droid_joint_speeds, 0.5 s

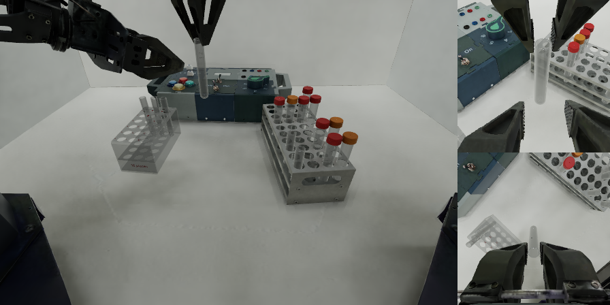R joints 51 21 -12 -2 83 102, 285 57 241, -1 -1 -100, -77 -64 1, 14. L joints -24 -24 72 52 -31 -35, 247 102 213, 58 -70 -43, -77 -64 -1, 31. Camera -117 8 313, 80 2 -60, 1 -100 -2

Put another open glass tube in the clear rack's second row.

[0.00, 0.01, -0.01, 0.00, 0.01, 0.00, 1.00, -0.12, 0.17, -0.10, -0.31, -0.04, 0.22, 0.52]
